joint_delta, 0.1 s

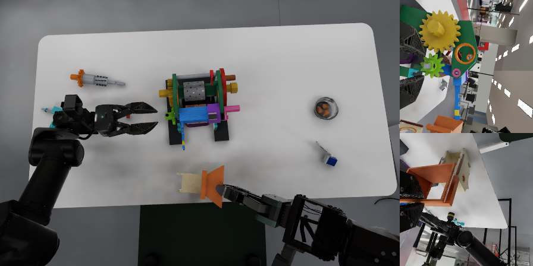R joints -44 -87 86 -148 53 1 11, 260 -53 189, 34 78 -53, 5 55 83, 5. L joints -37 33 -51 -41 57 -23 -85, 461 127 116, 4 -100 0, -98 -4 18, 32. Camera 284 -8 867, 17 1 -99, -3 -100 -1

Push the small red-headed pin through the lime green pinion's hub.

R489494490497494482514495 L497504498496491496503501
